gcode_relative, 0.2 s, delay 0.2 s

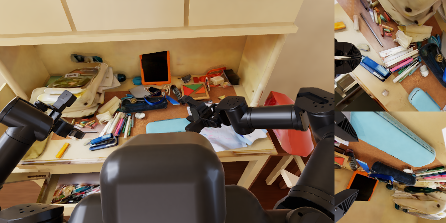R 606 -89 92, 67 57 -47, 29 38 88, 94. L 467 353 106, 30 -28 -91, -64 -77 3, 0. Camera -65 -8 803, 68 -1 -74, -4 -100 -3

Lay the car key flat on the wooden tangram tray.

T1 G91 G1 X7.5 Y-25.0 Z-5.5 A11.0 B11.0 C-10.7 S94.2
T2 G91 G1 X-13.0 Y47.4 Z-2.4 A1.0 B0.7 C8.1 S0.0
